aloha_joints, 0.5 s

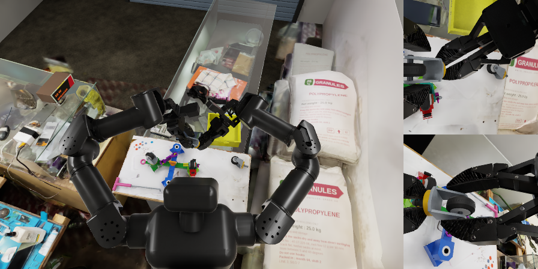R joints -105 -43 103 -92 -72 29 72, 398 -31 139, -45 69 -57, 89 27 -37, 10. L joints -107 37 -80 -109 61 69 -55, 406 7 175, -9 -46 -88, -100 6 6, 49. Camera -159 -7 1091, 55 -3 -84, -2 -100 3
[-1.875, 0.638, -1.395, -1.905, 1.057, 1.207, -0.954, 0.47, -1.835, -0.753, 1.796, -1.603, -1.262, 0.499, 1.257, 0.09]

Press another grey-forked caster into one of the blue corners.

[-1.852, 0.626, -1.390, -1.907, 1.068, 1.212, -0.928, 0.09, -1.835, -0.753, 1.796, -1.603, -1.262, 0.499, 1.257, 0.00]
